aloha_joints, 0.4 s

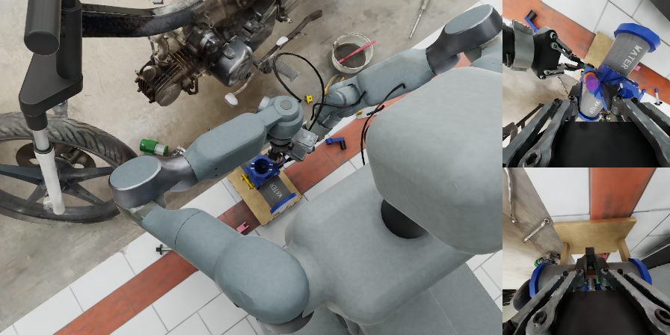R joints -8 43 -83 90 -146 1 21, 288 -47 116, -6 65 -76, -100 -5 3, 16. L joints -1 -67 70 -105 22 29 77, 289 -13 227, -2 -1 -100, -52 85 1, 33. Camera 48 229 1376, 21 -13 -97, -53 -84 0
[-0.023, -1.172, 1.220, -1.841, 0.385, 0.507, 1.345, 0.32, -0.133, 0.758, -1.454, 1.573, -2.557, 0.020, 0.361, 0.16]

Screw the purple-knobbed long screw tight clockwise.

[-0.040, -1.174, 1.243, -1.839, 0.357, 0.517, 1.319, 0.00, -0.133, 0.758, -1.454, 1.573, -2.556, 0.020, 0.362, 0.11]
